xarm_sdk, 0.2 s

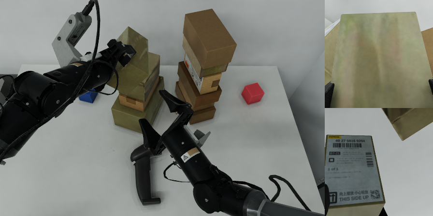R 317 -8 265, 84 54 3, -29 49 -82, 94. L 394 68 341, 76 -44 -48, 11 -64 76, 74. Camera -19 -9 779, 55 -3 -83, -1 -100 3
right.set_servo_cartesian([317.5, -7.9, 264.7, -88.2, 34.7, -56.6])
right.set_gripper_position(850)
left.set_servo_cartesian([394.1, 68.5, 341.4, 122.2, -25.6, 44.5])
left.set_gripper_position(673)

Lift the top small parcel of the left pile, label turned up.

right.set_servo_cartesian([305.5, -3.9, 293.4, -79.5, 33.3, -49.7])
left.set_servo_cartesian([389.2, 67.9, 333.3, 119.6, -20.3, 47.5])
left.set_gripper_position(309)
